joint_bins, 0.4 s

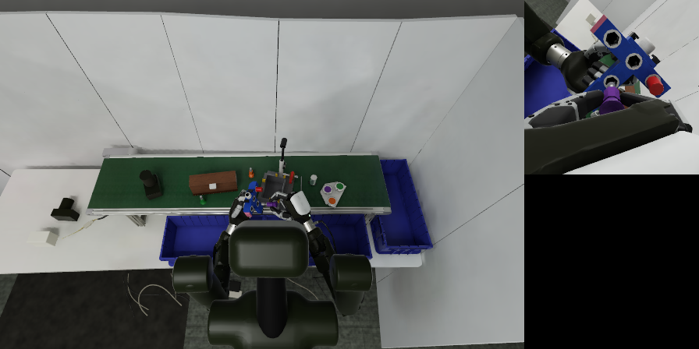R joints 8 -11 21 -29 -41 -7 1, 307 -6 242, 20 92 -33, 73 8 68, 17, tips -5 127 169, -7 164 174, -15 118 112, -34 121 109, -54 124 107. L joints 6 -4 -1 9 -57 9 -45, 330 103 248, -5 -25 97, 97 -23 -1, 22, tips 5 130 166, 8 173 170, 20 125 109, 38 127 108, 58 129 106. Camera -161 9 1270, 51 2 -86, -1 -100 -2

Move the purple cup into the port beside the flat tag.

126 125 134 130 128 131 122 0 128 128 128 128 128 128 128 128 128 128 128 128 128 128 128 128 128 128 128 128 128 128 0 128 128 128 128 128 128 128 128 128 128 128 128 128 128 128
